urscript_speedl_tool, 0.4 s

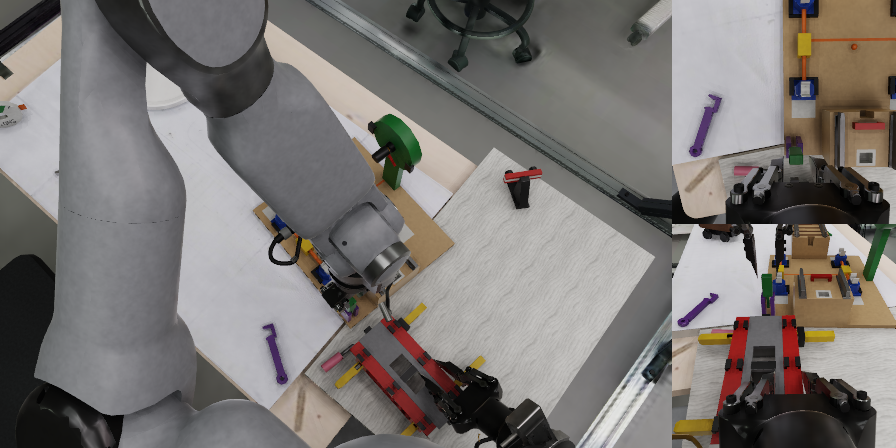R 147 963 142, -51 64 57, 75 0 67, 30. L 23 918 242, 0 100 0, 77 0 63, 28. Camera 1016, 0 93 37, 100 0 0

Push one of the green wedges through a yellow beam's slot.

speedl(in_tool([0.000, 0.000, 0.000, 0.00, 0.00, 0.00]), a=5) # right
rq_move(200) # right
speedl(in_tool([-0.001, 0.000, 0.018, 0.01, -0.01, 0.05]), a=5) # left
rq_move(173) # left
